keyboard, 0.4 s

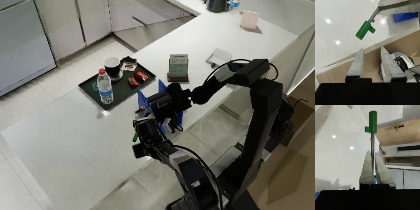R -66 942 715, -88 36 -30, -42 -88 20, 6. L -52 932 612, -26 76 59, 92 2 38, 35. Camera 1148, 0 75 66, 100 0 0

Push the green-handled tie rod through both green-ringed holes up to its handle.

R> a1 r14 s1 k2 e2 l1 x6 L> a1 r6 s1 i6 q8 l8
